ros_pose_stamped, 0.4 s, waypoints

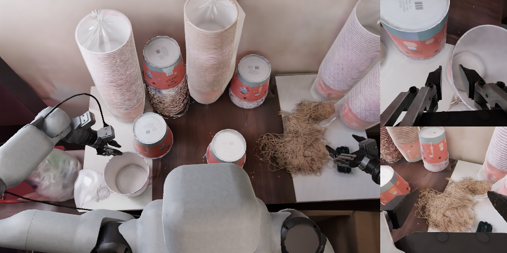R 295 -460 291, 75 29 -59, 34 -94 -3, 100. L 341 289 152, -3 -46 -89, -95 -26 17, 26. Camera -45 26 1333, 37 0 -93, -4 -100 -1
right_pose: {position: {x: 0.2948, y: -0.4602, z: 0.2906}, orientation: {x: -0.878, y: -0.148, z: -0.445, w: 0.092}}
right_gripper: {position: 0.1004}
left_pose: {position: {x: 0.3407, y: 0.2887, z: 0.1521}, orientation: {x: 0.782, y: -0.576, z: 0.128, w: 0.201}}
left_gripper: {position: 0.0257}

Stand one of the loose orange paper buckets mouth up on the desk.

left_pose: {position: {x: 0.3370, y: 0.2877, z: 0.1365}, orientation: {x: 0.782, y: -0.576, z: 0.128, w: 0.201}}
left_gripper: {position: 0.0000}
